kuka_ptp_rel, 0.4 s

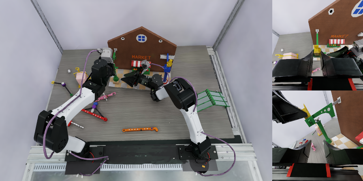R joints 32 135 68 84 -34 39, 416 87 132, 38 89 24, 84 -23 -49, 46. L joints -26 82 58 9 -18 -4, 432 157 234, 96 -12 -26, -12 -99 0, 22. Camera -162 7 966, 50 1 -87, -1 -100 -2

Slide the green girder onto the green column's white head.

L: PTP_REL {A1 0.06, A2 0.29, A3 0.22, A4 0.37, A5 -0.01, A6 -0.01}
L: GRIP(0.0)
